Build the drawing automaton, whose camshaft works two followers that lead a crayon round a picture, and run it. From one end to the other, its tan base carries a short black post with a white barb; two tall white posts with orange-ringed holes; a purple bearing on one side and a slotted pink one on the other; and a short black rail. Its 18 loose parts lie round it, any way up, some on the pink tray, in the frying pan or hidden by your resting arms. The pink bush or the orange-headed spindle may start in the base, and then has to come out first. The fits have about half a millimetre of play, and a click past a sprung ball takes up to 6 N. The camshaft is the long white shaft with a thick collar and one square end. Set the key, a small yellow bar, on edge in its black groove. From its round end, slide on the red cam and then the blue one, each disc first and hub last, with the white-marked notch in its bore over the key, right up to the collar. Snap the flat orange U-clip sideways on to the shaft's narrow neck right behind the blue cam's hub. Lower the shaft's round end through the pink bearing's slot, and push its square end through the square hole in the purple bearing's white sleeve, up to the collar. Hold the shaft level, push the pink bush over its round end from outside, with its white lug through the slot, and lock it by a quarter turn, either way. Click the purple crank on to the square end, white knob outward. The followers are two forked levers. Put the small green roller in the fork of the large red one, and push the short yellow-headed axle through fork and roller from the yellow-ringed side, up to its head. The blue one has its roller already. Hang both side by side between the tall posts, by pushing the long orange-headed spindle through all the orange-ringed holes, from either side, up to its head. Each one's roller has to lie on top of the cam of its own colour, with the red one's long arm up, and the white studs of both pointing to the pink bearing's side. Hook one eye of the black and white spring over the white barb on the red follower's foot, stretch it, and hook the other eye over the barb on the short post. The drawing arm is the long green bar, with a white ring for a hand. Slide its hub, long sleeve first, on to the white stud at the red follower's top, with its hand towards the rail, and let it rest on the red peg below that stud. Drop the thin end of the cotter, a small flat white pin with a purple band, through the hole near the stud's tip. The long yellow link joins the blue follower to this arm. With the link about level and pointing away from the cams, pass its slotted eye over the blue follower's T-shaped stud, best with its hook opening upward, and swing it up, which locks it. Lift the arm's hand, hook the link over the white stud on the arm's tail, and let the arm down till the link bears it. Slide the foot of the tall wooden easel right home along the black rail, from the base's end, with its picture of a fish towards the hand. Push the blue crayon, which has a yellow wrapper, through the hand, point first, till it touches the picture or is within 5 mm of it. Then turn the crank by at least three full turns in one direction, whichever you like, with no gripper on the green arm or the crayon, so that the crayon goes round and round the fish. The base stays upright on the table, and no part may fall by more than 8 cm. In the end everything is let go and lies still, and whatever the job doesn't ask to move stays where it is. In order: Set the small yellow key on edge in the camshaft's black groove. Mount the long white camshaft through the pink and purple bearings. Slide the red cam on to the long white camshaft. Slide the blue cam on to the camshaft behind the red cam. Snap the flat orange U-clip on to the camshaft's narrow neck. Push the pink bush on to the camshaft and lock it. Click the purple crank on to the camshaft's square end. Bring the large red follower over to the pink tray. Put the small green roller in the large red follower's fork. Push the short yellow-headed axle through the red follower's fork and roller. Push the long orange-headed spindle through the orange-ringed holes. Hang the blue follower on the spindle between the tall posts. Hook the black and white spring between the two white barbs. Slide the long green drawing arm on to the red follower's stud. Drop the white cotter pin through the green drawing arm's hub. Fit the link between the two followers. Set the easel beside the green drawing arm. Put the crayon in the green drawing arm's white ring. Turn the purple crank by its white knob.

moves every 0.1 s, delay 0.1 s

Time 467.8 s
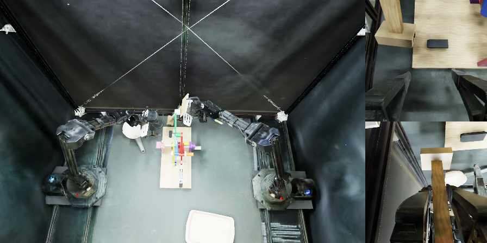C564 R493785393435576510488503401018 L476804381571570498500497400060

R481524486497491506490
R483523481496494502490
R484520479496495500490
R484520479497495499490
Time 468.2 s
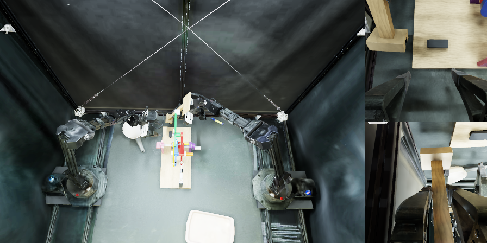C564 R492787396429570507493503400018 L476804381571570498500497400060

R484521478497495499490
R484520479497495499490
R485522479497495499490
R485521480497495499490
R485521479497495499490
R484520478497496499490
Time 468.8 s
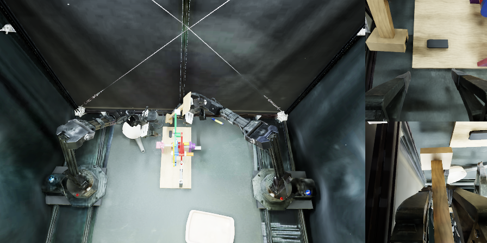C564 R492787396429570507493503400018 L476804381571570498500497400060

R485521479497496499490
R484521479497496499490
R484521479497496499490
R485521479497496499490
R500500500500500500490
R500500500
R499501499
R498501498
R498504497
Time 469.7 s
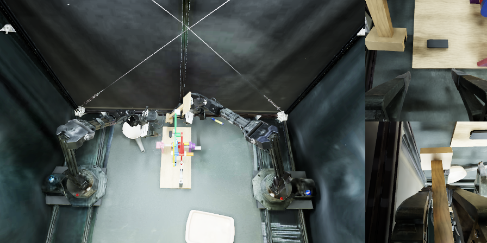C564 R492786396429570507494504400018 L476804381571570498500497400060

R497503497
R503504493
R507502488
R512503484
R514507483
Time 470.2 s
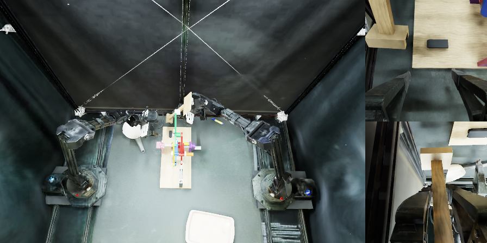C564 R493785394428570507494504400018 L476804381571570498500497400060

R516510484
R516510485
R517510485
R517510484
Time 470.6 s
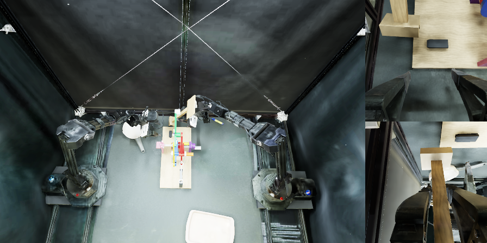C564 R498784390428569507494505400018 L476804381571570498500497400060

R513510489
R507510493498501498490
R505511497
R505511497
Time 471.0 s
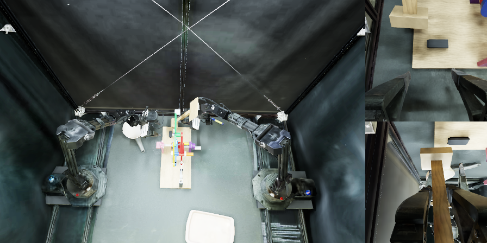C564 R500784387428569508494505400018 L476804381571570498500497400060

R505512497497500498490
R504512497497500498490
R503510498
R502508499
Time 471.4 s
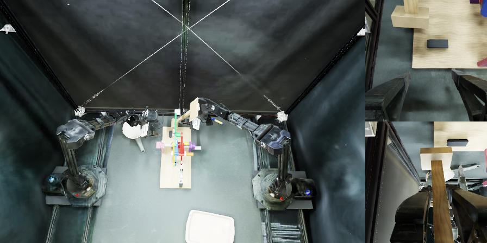C564 R501784387429570507494505400018 L476804381571570498500497400060

R502507500
R501507499
R501505500
R501505500
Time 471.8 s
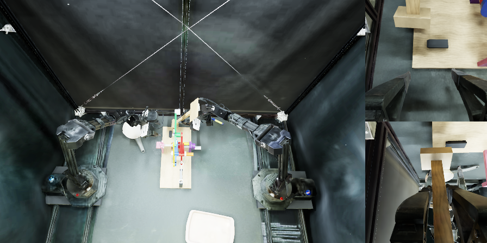C564 R501785386429570507494504400018 L476804381571570498500497400060

R500505499
R500503501
hold
hold
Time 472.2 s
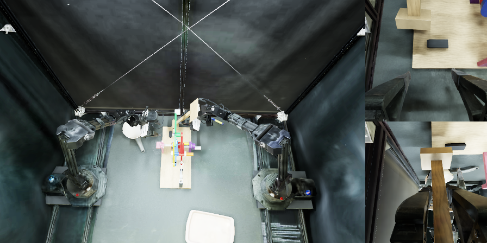C564 R501786386429570506494503400018 L476804381571570498500497400060

hold
hold
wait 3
R519488493500499498490 L493479491500499496487
R538478486500498495490 L485459481501498493487
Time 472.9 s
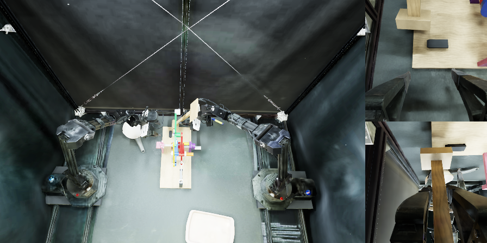C564 R502787386430571506494502400018 L476803380571570498500497400057

R548466478501497494490 L478442476502498491481
R549459475502497495490 L475438477501497490488
R545460469502497495490 L482449464501496486494
R544464466501497494490 L490461450501497483500
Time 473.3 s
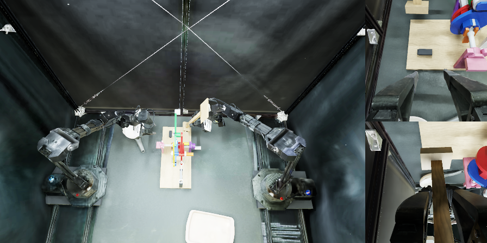C564 R517777379435576504497502400018 L470784372579562501502499400037

R535467458501496493490 L498471441501497481500
R527469451501496493490 L503476437499497481500
R518474444501496493490 L506480439499497482500
R511477440501494493490 L507483442499497483500
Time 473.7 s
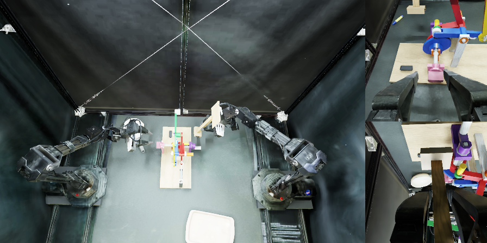C564 R528765366441580502498501400018 L470772354590542505505502400037

R508482439501494493490 L508487445498497484500
R507483440501495493490 L509489448497497486500
R496490440501495493490 L511494453497497489500
R485496440501495493490 L512499458496498493500
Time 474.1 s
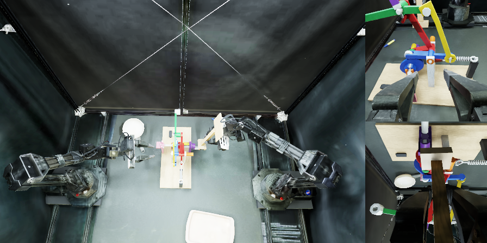C564 R530758346447585500502501400018 L473765335597523508508503400037

R475503444501495492490 L514501461496497496500
R469502447502494493490 L515502463496497498500
R462502454502495493490 L518503461495497501500
R458503457502495493490 L519505461495497504500
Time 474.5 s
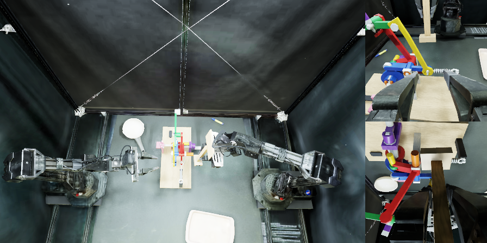C564 R522757326454589497506500400018 L479763321598517510510503401037

R452505461501495493490 L523503460496498507500
R448506464502495493490 L525503461496498509500
R444507468501496493490 L517503475496498506500
R441507470501496494490 L508504487497499503500
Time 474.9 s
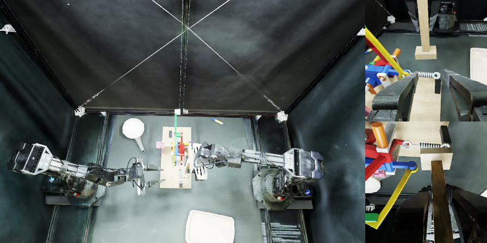C564 R505759313462592496510499400018 L486763307596524512512501401037

R460504480501496497490 L503502499
R481501490502497499490 L503502499
R494499497 L503501499
R496498500 L503502499
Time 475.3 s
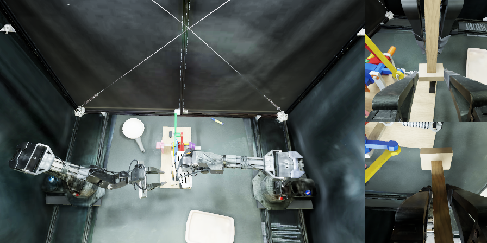C564 R494761307466594495513499401018 L487763306596525513513499401037

R497498500 L502501499
R498498499
R498499499
R499500498
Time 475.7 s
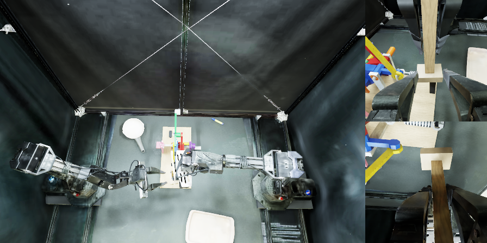C564 R493761308466594495513500401018 L487764306596526513513499401037

hold
R499499498
hold
hold
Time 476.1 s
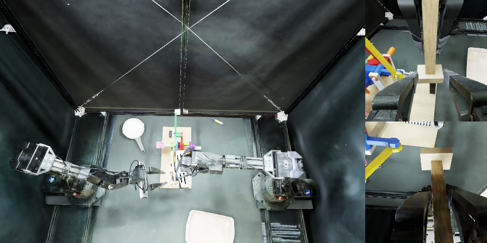C564 R493760307466594496514500401018 L487764306596525513513500401037

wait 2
L510503502
L520507503
L522506505
L520504507
L514502507
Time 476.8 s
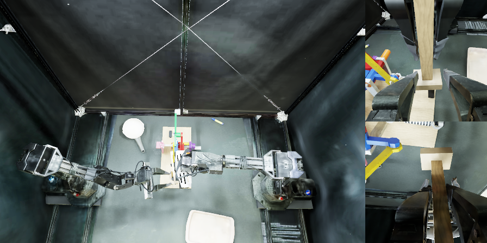C564 R493760307466594496514500401018 L493766305596526511511501401037

L509501506
L505499506
L502498506
L501498506
